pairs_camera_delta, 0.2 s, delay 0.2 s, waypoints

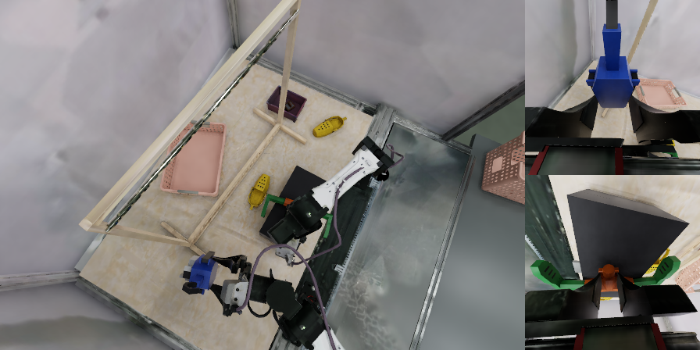R 114 140 883, -1 33 94, -94 -31 10, 30. L -121 249 662, -98 -17 13, 18 -98 10, 62. Camera 1007, 0 -31 -95

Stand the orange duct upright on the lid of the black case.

R: position x=+4 y=-26 z=-42 rotation rx=-20.2 ry=-7.0 rz=+2.3 grip=-30 | L: position x=+0 y=+0 z=+0 rotation rx=+0.1 ry=+0.1 rz=+0.3 grip=-40
